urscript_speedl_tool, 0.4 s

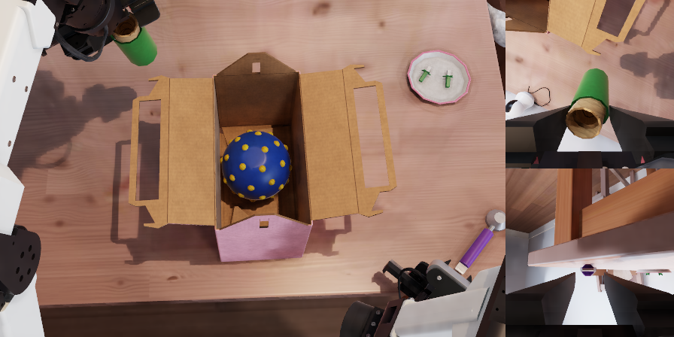R 299 865 196, 57 49 66, -76 0 66, 34. L -162 633 460, 12 90 42, -89 28 -35, 45. Camera 885, 0 92 39, 100 0 0

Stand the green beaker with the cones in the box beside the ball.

speedl(in_tool([0.000, -0.001, 0.000, -0.01, -0.01, 0.00]), a=5) # right
rq_move(154) # right
speedl(in_tool([0.079, -0.091, -0.122, 0.14, 0.00, 0.11]), a=5) # left
rq_move(169) # left
